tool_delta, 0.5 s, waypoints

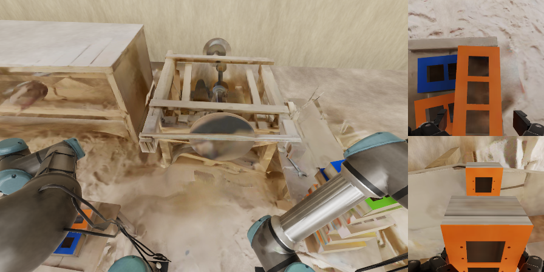R 770 689 503, -52 85 10, -19 0 -98, 82. L -619 778 312, -5 96 -26, -98 0 18, 88. Camera 896, 1 73 68, 100 -1 0

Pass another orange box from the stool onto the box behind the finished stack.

R532504550500500500487 L489498532500500500500
